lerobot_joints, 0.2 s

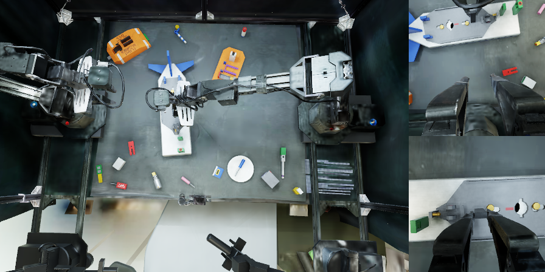R joints -2 26 -3 5 35 -9, -3 98 94, -5 50 -86, 100 10 0, 15. L joints -7 -48 40 4 70 -8, -7 265 255, 0 -48 -88, -100 0 0, 27. Camera -248 -16 963, 18 0 -98, 3 -100 0
{"right_j1.pos": -1.6, "right_j2.pos": 25.9, "right_j3.pos": -2.5, "right_j4.pos": 5.1, "right_j5.pos": 35.2, "right_j6.pos": -9.4, "right_grip.pos": 23, "left_j1.pos": -7.4, "left_j2.pos": -48.2, "left_j3.pos": 39.6, "left_j4.pos": 4.2, "left_j5.pos": 70.4, "left_j6.pos": -8.0, "left_grip.pos": 42}

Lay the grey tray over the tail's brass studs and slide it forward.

{"right_j1.pos": -1.4, "right_j2.pos": 25.1, "right_j3.pos": -3.1, "right_j4.pos": 4.6, "right_j5.pos": 33.9, "right_j6.pos": -8.5, "right_grip.pos": 0, "left_j1.pos": -7.4, "left_j2.pos": -48.2, "left_j3.pos": 39.6, "left_j4.pos": 4.2, "left_j5.pos": 70.4, "left_j6.pos": -8.0, "left_grip.pos": 43}
